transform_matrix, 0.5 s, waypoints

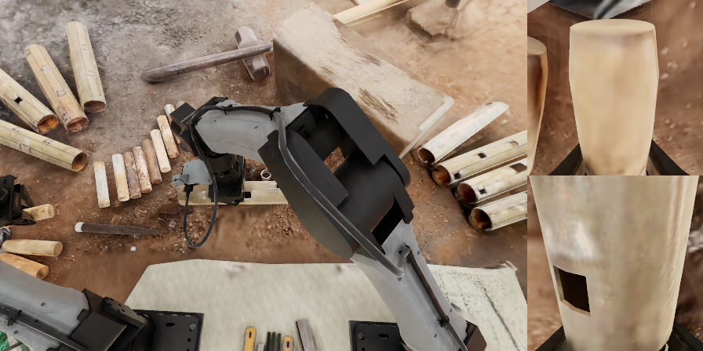R 287 102 51, -4 -4 -100, 100 3 -4, 49. L 215 549 50, -1 -3 -100, 93 36 -2, 30. Camera 43 13 646, 44 3 -90, 5 -100 -2
right matrix: -0.037 0.999 -0.039 0.287 0.998 0.035 -0.042 0.102 -0.041 -0.041 -0.998 0.051; gripper: 0.049
left matrix: -0.356 0.934 -0.009 0.215 0.934 0.356 -0.027 0.549 -0.022 -0.018 -1.000 0.050; gripper: 0.030

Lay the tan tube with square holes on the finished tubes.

right matrix: 0.280 0.960 0.000 0.280 0.960 -0.280 0.005 0.084 0.005 -0.001 -1.000 0.115; gripper: 0.008
left matrix: -0.278 0.961 -0.001 0.214 0.961 0.278 -0.008 0.492 -0.008 -0.003 -1.000 0.092; gripper: 0.000
